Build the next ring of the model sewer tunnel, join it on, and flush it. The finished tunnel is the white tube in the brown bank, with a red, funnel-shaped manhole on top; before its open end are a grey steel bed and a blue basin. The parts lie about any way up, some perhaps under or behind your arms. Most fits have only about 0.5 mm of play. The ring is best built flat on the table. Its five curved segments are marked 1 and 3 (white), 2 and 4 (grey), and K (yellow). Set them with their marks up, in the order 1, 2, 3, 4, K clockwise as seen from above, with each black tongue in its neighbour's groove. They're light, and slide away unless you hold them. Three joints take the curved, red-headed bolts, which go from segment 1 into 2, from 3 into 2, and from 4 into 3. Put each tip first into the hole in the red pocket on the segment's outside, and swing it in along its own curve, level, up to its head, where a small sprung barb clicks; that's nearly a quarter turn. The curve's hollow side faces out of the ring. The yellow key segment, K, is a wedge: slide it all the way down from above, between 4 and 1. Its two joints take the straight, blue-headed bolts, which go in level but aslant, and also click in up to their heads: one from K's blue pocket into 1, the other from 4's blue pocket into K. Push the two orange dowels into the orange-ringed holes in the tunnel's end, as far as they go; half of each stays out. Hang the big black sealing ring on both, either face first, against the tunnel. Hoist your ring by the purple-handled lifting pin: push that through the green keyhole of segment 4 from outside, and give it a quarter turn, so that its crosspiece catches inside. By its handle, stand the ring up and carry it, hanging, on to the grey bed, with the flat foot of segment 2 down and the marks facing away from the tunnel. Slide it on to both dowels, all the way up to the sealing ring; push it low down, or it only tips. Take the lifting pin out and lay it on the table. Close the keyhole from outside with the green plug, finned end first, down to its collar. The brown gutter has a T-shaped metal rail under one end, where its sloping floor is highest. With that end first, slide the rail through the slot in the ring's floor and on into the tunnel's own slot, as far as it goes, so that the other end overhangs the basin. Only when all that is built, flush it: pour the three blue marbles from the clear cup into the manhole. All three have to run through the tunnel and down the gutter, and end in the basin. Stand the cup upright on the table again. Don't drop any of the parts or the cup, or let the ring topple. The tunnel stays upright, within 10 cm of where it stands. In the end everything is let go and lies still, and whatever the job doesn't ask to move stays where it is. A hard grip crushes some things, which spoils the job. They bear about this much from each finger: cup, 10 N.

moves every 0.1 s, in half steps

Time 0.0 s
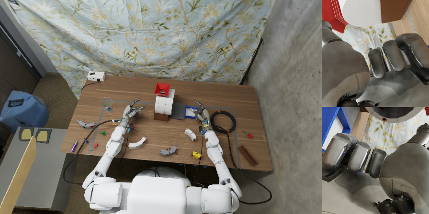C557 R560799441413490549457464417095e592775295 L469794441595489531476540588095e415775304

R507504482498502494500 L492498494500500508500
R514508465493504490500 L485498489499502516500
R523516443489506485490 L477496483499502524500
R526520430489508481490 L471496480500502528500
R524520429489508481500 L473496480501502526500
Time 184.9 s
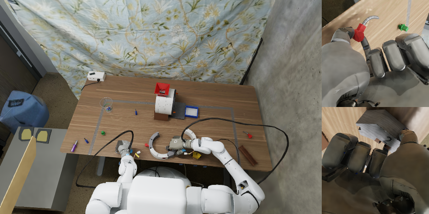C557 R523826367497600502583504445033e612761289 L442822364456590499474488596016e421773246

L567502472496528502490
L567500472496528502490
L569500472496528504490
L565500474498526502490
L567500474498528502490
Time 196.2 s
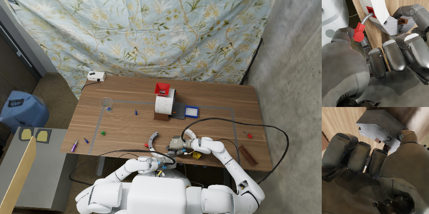C557 R523826367497600503583504444032e612761289 L513827345483592536592502539016e409776284

L494500502502518502500
L494500506502520500500
L496498506500520500500
L494496508500518500500
L496496508502518500500
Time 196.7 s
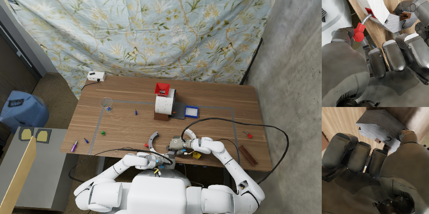C557 R523826367497600503583504444032e612761289 L511827345488592538597503523016e406774292

L496496508502518500500
L496496508500518500500
L498496506500510498500
L500496506
L502496502
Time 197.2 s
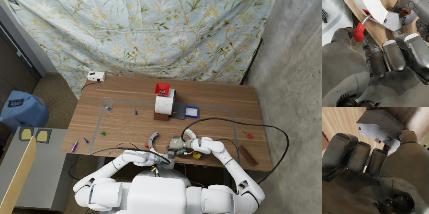C557 R523826367497600503583504444032e612761289 L511827346491592539599503514016e405772297

L502496502
L502496502
L502496504
L502496502
L502496502
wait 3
L498496502496508500500
L496494502492514498500
L496496506496518498500
L496498508500518500500
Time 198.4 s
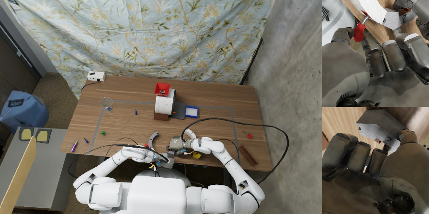C557 R523826367497600503583504444032e612761289 L510827346496593537600503505016e405770302

L496498506500518500500
L496498506500516500500
L498498506500516500500
L498498506500518500500
L498498506500518500500e494476544
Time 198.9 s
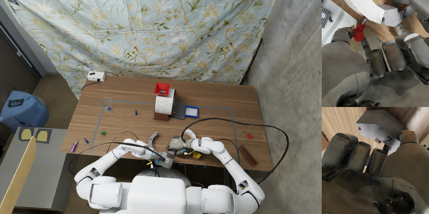C557 R523826367497600503583504444032e612761289 L509827347501593536599503490016e405768309

L498498506500516500500e493472546
L498498504500510500500
hold
hold
hold
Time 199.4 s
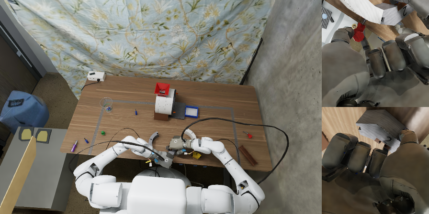C557 R523826367497600503583504444032e612761289 L508827347503593536599503484016e404765315

hold
L500498504500508498500
L500498506502514496500
L500498508502516498500
L500496506500516500500e494470542
L500496506500516500500e493462548
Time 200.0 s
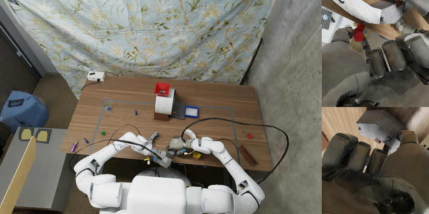C557 R523826367497600503583503444032e612761289 L508827348509593536596502473016e404762320

L498498508500514500500
L500498506500514500500
L500498506500514500500
L502496504500510500500e498476528
L502498504e493478518
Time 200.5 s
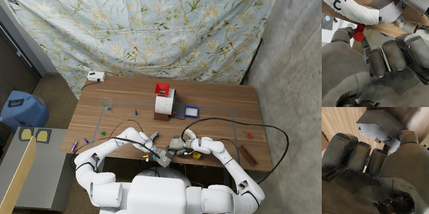C557 R523826367497600503583503444032e612761289 L507827349512593534593502463016e405757326

L502498504
hold
hold
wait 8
L502498502500504498490
L502498504500510498490
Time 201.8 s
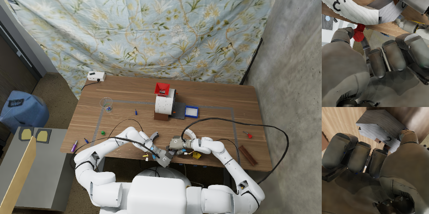C557 R523826367498600503583503444032e612761289 L507827349513593534592501460016e405755328

L500498506500514500490
L500498506502516500490e504466538
L502498506502516500490e502460540
L500498508500514500490
L502496506500514500490
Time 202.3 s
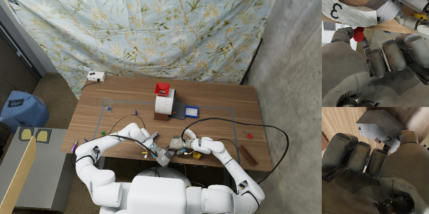C557 R523826367498600503583503444032e612761289 L507827351518593532586501449016e406749335

L502496506500512500490
L504496506500510500490e508470528
L504498506500508500490e506468528
L504496506
L504498504
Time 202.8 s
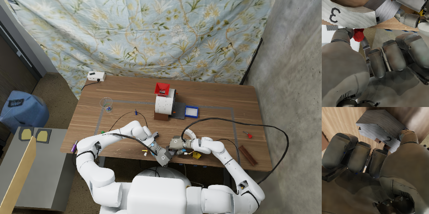C557 R523826367498600503583503444032e612761289 L506826351519593530582502443016e408745340

L504498504
L504498504
L506498502
L504498502
L504498502
L504498502
L504498502
L504498502
L504498502
L504498502
L504498502
L506498504502502498490
L506498504
L506496504502502498490
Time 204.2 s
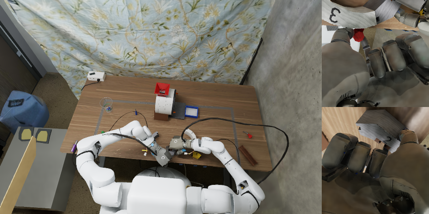C557 R523826367498600503583503444032e612761289 L506826351520593530582502442016e408745340

L508496506e505482514
L508496506e505484514
L506496506
L506496504
L506496504
L506496504
L506496504
L506496504
L506496504
L506496504
L506496504
L506496504
L506496504
L506496504
L504498502
L500500500500496500490
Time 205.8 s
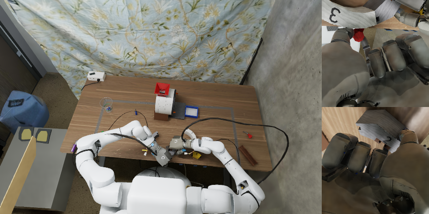C557 R524826367498600503583503444032e612761289 L506826351520593531582502442016e407743341

L498500496500494500490
L496502496500492498490
L496502494500494498490
L496502494500494500490e488490497
L496502496e492488502
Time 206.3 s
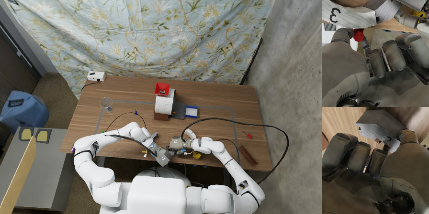C557 R523826367497600503583503445032e612761289 L507826351519593532585501447016e405742340

L494502498
L496502498
L496502498
L496502498
L496502498
L496502498
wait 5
L500500502
L500500502500504500490
L502498504500506500490
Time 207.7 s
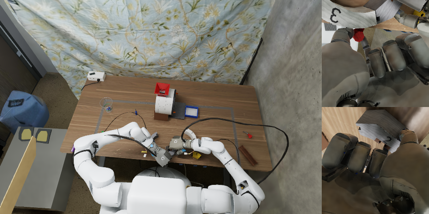C557 R523826367497600502583504445032e612761289 L506826351519593532584501446016e405741340

R500500500 L506498506500508500490
L506498506500506500509
L506498504e507486512
R500500500500500500514 L506498504502500500514e503486510
R500500500500500500508 L504498504502500500512
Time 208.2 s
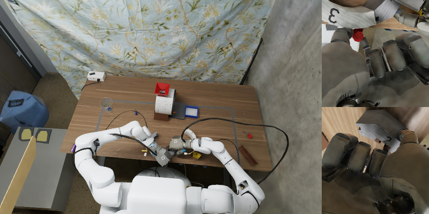C557 R523826367497600502583504445033e613761289 L507826351520593531582501443020e406739343

R500494500500500500519 L502488504502502498507
R500488500500500500512 L500478502
R502464500500500500508 L500468504
R506446504 L500464508
R527446511502510500500 L498464508
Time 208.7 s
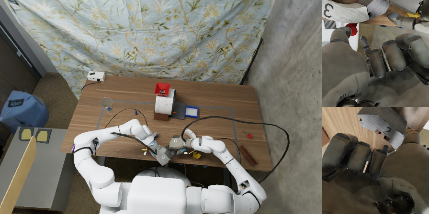C557 R523819366496600501583504444046e614758288 L507820350521593530582500442024e406737343

R547454515502518502500 L498464508
R569480516500528502500 L503470512500496500506
R577496516500532504500 L507476516498492500506e499476512
R565506508498526502500 L505484516500492500500e499476510
R564506504496524502500 L507492526496486500500
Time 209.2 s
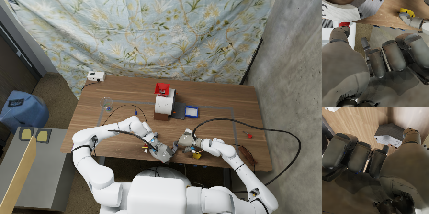C557 R537815370493600502568506427046e620751278 L509814352520593529585499447029e405733345

R569502510498528504500 L516496533490478501500
R563502510498526504500 L516500533492480500500
R564506506498526504500 L522500535494478498500
R573504512498530504500 L526502537490474497500
R565504510498526502500 L522504533492478498500
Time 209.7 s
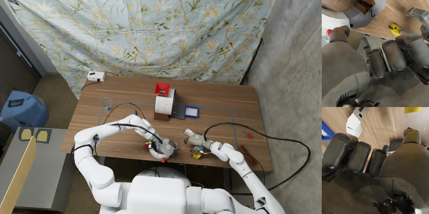C557 R552815372490599503550508414046e622747267 L514813360516596525593494464029e407734346

R563502510498526504500 L520504535490476499500
R569502512498530506500 L526500537488472497500
R563502512498526504500 L520502535492476498500
R563502510498526506500 L520504533490478499505
R569500514498530506500 L526502535488474499505
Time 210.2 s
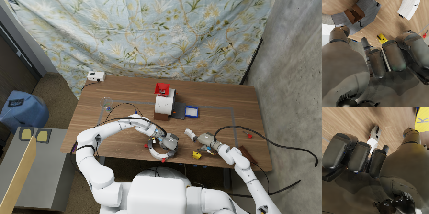C557 R564816374486599504532508406046e621747259 L519812366514597519598489483031e409736346

R563502514498528504500 L522504533492476498500
R563500512498528504496 L522504531490478499500
R569500514498530506500 L526502535488474499500
R561500513498526504500 L522502535492478498500
R563500512498526504500 L522502531490476499500
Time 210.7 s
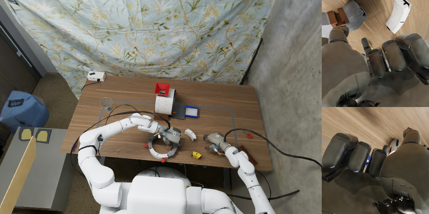C557 R580816378483598506508507401045e618750252 L525812375512598513599487505033e411738346

R569498514500530506500 L524504533488472499500
R563500512500526504500 L520504531490478499500
R563500512498526504500 L522504529490478499505
R569500514498530506500 L526502537488472499505
R561498515500526504500 L522502529490478499500
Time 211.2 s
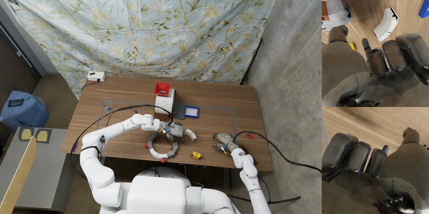C557 R595817380481598509484505401045e615752249 L531812383512599505595487528036e414742346

R561496515500526504500 L522502529490478499500
R569494518500530506500 L526502535488474497500
R561494517500526506500 L522502531490478497500
R561496517500526506500 L522504529490478499500
R569496520500530506500 L526502533488472499500
